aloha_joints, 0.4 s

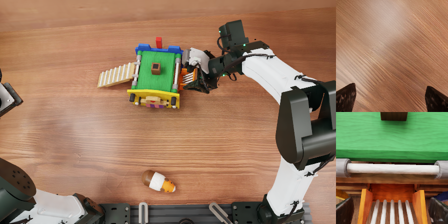R joints 13 119 83 -34 -45 -63, 409 -31 89, 8 76 -64, 99 -10 0, 74. L joints 39 101 82 -57 1 0, 293 485 152, 20 16 -97, 64 -77 0, 72. Camera 50 10 786, 33 3 -94, -1 -100 -4
[0.678, 1.769, 1.432, -1.000, 0.010, -0.005, 0.79, 0.233, 2.085, 1.448, -0.595, -0.784, -1.099, 0.81]

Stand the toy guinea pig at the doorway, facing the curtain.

[0.678, 1.769, 1.432, -1.000, 0.010, -0.005, 0.79, 0.226, 2.066, 1.477, -0.630, -0.761, -1.108, 0.82]
